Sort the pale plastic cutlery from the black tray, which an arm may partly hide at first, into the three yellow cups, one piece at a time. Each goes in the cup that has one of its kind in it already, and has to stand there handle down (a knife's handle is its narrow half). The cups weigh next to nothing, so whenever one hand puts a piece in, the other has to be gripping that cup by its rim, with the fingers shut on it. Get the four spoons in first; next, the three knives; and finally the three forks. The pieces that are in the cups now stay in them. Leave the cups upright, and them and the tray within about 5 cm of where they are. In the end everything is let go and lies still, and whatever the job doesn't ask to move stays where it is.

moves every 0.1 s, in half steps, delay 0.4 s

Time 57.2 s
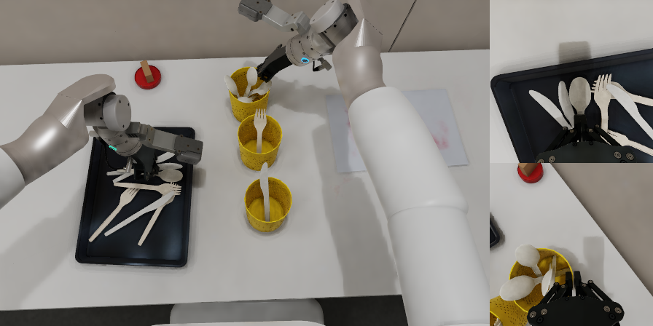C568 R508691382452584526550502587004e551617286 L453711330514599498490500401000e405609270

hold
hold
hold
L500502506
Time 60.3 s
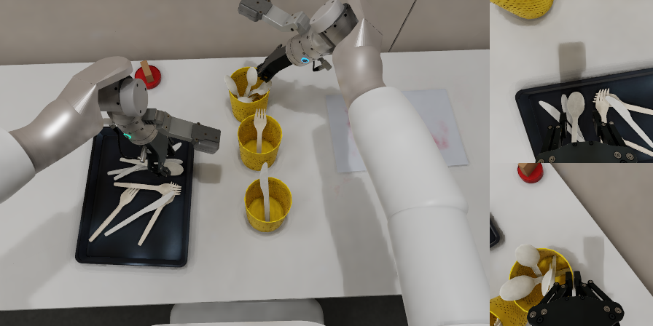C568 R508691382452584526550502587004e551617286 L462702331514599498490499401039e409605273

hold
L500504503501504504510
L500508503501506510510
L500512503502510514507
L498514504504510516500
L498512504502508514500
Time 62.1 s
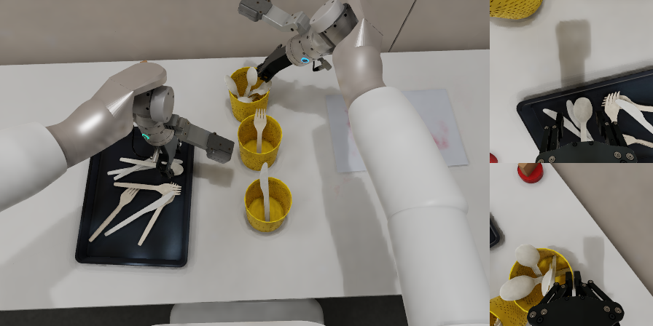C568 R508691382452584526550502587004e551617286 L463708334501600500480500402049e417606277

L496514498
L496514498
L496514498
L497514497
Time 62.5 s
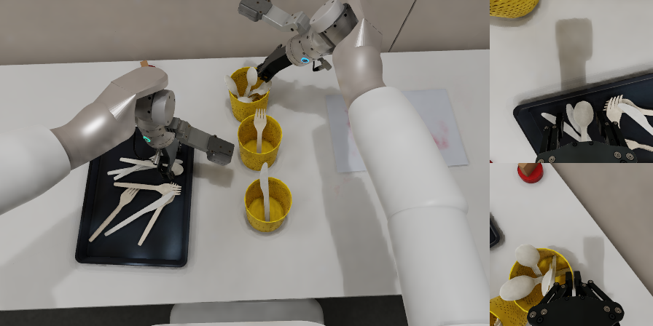C568 R508691382452584526550502587004e551617286 L463710333501600500480500402049e418608277

L497514497
L496514496
L496512496
L496512496
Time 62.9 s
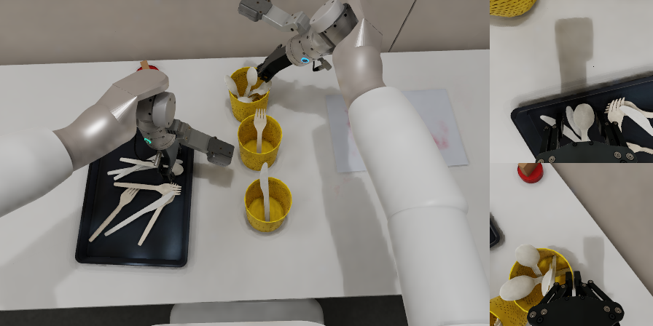C568 R508691382452584526550502587004e551617286 L463712334501600500480500402049e418609278

L496514496
L496514496
L500500500
hold
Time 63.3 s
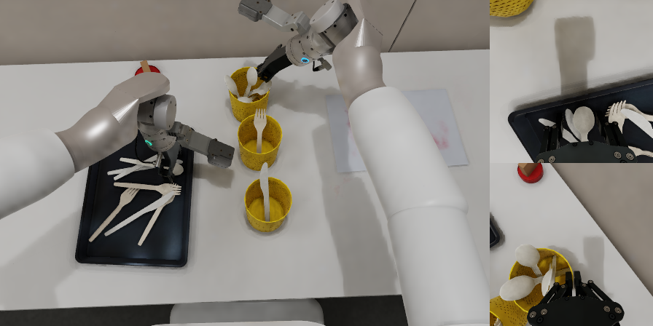C568 R508691382452584526550502587004e551617286 L463713333501600500480500402049e418609278

hold
hold
L497502500
L497504500
L497504500500500500483
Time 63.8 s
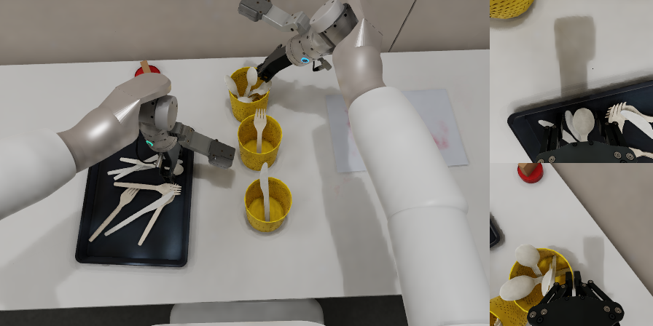C568 R508691382452584526550502587004e551617286 L463714333501600500480500402049e419609278

L499506499500500500483
L497506497500500500460
L497504497500500500465
L499490499500500500472
L499476499500500500472
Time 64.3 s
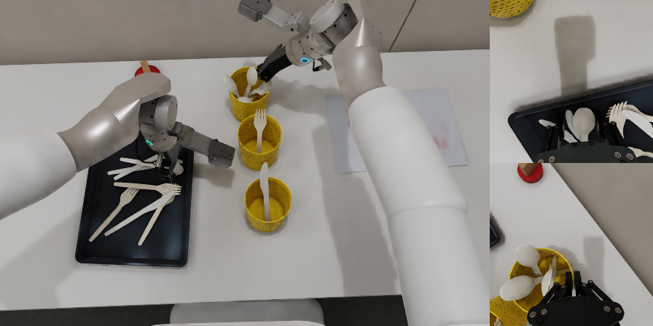C568 R508691382452584526550502587004e551617286 L463714333501600500480500402045e419609278

L501458501500500500472
L503450500
L504446502
L504446502
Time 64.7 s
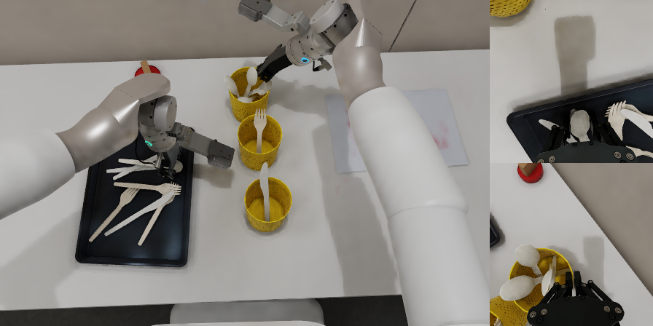C568 R508691382452584526550502587004e551617286 L463713333500600500480500402029e418609278

L504466502
L504486502
hold
hold
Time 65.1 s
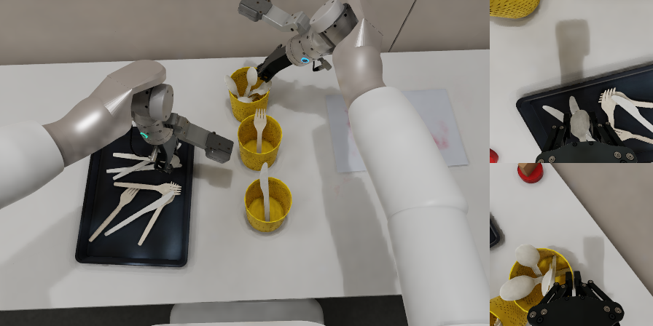C568 R508691382452584526550502587004e551617286 L462704333500600499480499402029e417604277

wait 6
L511482506502498490490
L522466509502496482490
L536444521505496470490
L546430526507496463490
L547422530507496461490
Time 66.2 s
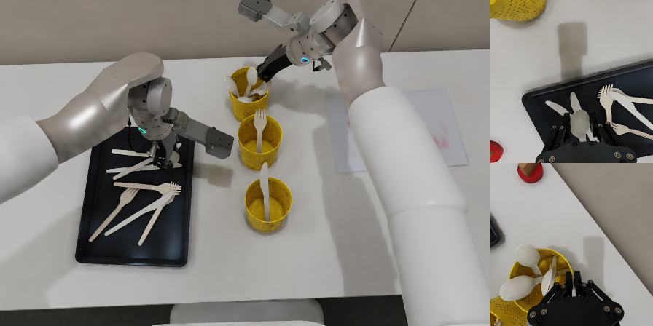C568 R508691382452584526550502587004e551617286 L463700333502600500480500402029e416602276

L548422529507496461490
L547422530507494461490
L546424529507494461490
L544428527507494461490
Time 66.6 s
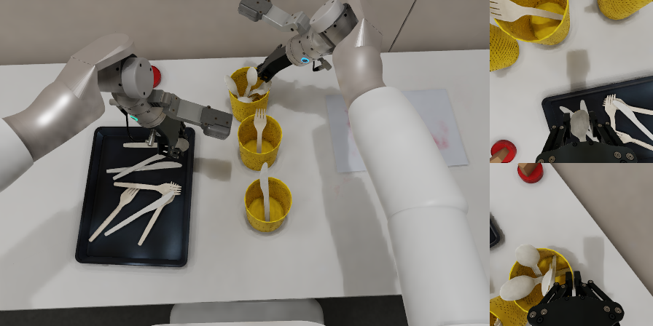C568 R508691382452584526550502587004e551617286 L471689336523597503484506402029e410601273

L544428527506494462490
L544430530506494462490
L544432533507494461490
L541440533506494459490
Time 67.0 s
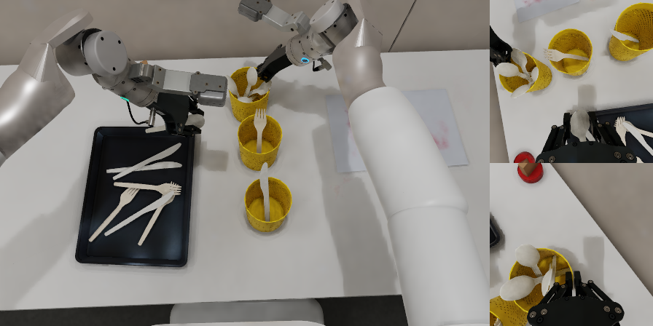C568 R508691382452584526550502587004e551617286 L481673342549587508490515402029e405602270

L540444531504494461490
L540452534506494462490
L541456536506494462490
L541470538506494462490
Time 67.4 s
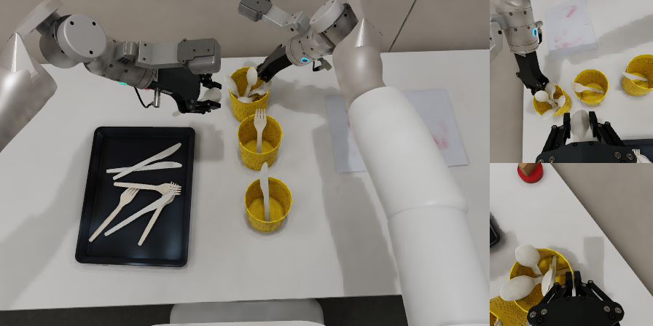C568 R508691382452584526550502587004e551617286 L491658347571569514499521402029e403605269

L539482543506492462490
L536510548506492462490
L532530552506492462490
L519558545503492468490
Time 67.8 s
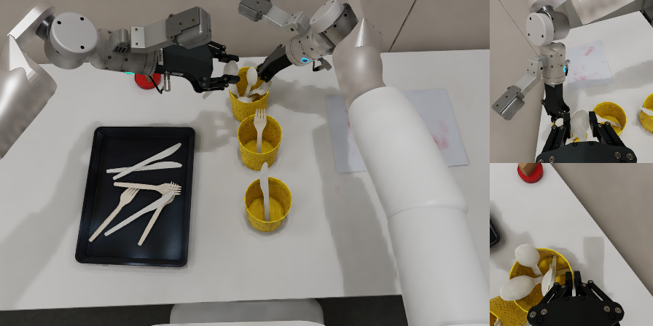C568 R508691382452584526550502587004e551617286 L499648353585549518507523403029e404610269

L510572534501492472490e555580506
L503560521499494482490e541560503
L497560508500496489490
L489562502502498490490
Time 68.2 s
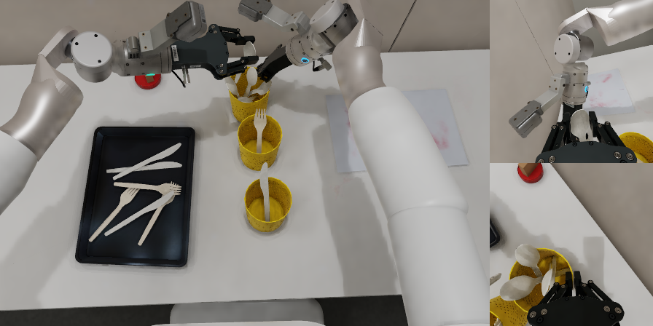C568 R508691382452584526550502587004e551617286 L507647363595520525520525405029e411622272

L492552500
L492546500
L493540498502498496490
L490548498
